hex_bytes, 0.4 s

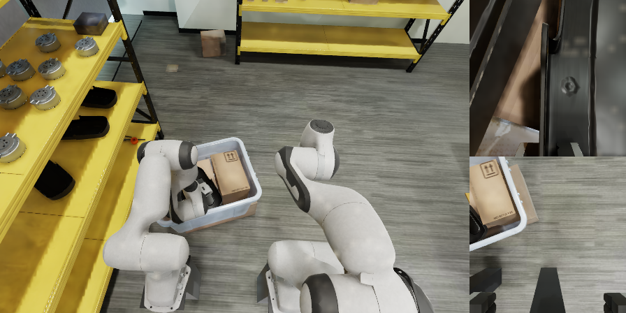R 269 845 475, 1 100 -1, 100 -1 -5, 78. L -190 1339 560, -1 99 13, 81 -7 58, 11. Camera 1559, 2 84 55, 100 -2 0

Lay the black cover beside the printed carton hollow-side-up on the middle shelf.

80080080080080080000083580973979E7E282DFFF
